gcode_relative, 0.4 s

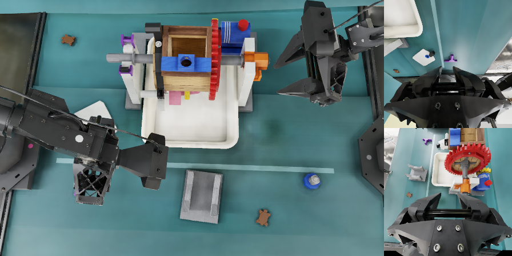R 120 -161 187, -3 66 -75, 100 5 0, 50. L -53 197 127, 3 21 -98, -100 5 -2, 32. Camera -176 0 785, 30 2 -95, 3 -100 -1

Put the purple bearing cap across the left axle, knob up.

T1 G91 G1 X-76.7 Y-20.3 Z23.5 A-6.4 B1.0 C1.6 S50.8
T2 G91 G1 X-12.7 Y13.7 Z-60.0 A20.0 B-0.7 C-0.7 S33.1
